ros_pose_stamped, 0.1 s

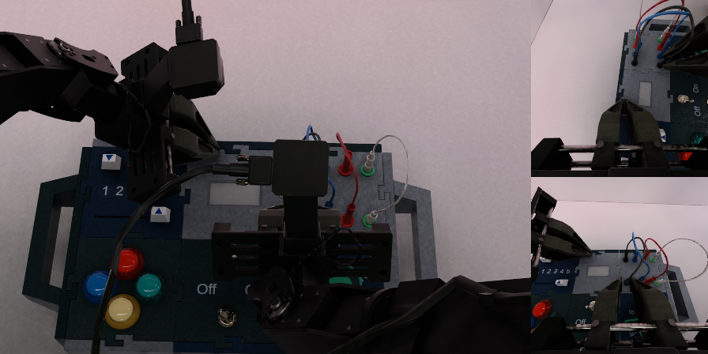R 247 -16 110, 72 4 -69, 8 -100 3, 13. L 313 82 94, 14 -58 -80, -98 -22 -2, 0. Camera -31 -11 757, 44 4 -90, 10 -100 0
right_pose: {position: {x: 0.2467, y: -0.0164, z: 0.1100}, orientation: {x: -0.918, y: -0.044, z: -0.395, w: 0.003}}
right_gripper: {position: 0.0131}
left_pose: {position: {x: 0.3127, y: 0.0819, z: 0.0942}, orientation: {x: 0.739, y: -0.597, z: 0.249, w: 0.189}}
left_gripper: {position: 0.0000}

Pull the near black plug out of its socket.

right_pose: {position: {x: 0.2469, y: -0.0165, z: 0.1100}, orientation: {x: -0.918, y: -0.044, z: -0.395, w: 0.003}}
right_gripper: {position: 0.0097}
left_pose: {position: {x: 0.3057, y: 0.0866, z: 0.0841}, orientation: {x: 0.745, y: -0.595, z: 0.234, w: 0.190}}
